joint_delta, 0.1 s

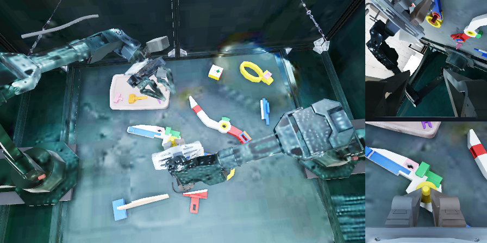R joints 8 37 -9 -44 67 -74, 59 44 44, 62 12 -77, 20 -98 2, 13. L joints 47 20 7 -70 83 84, 162 47 195, -69 -63 -35, 71 -50 -51, 54. Camera -168 27 795, 37 -3 -93, -9 -100 -1

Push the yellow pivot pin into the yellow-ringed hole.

R500507505496493509487 L500500500500500500501
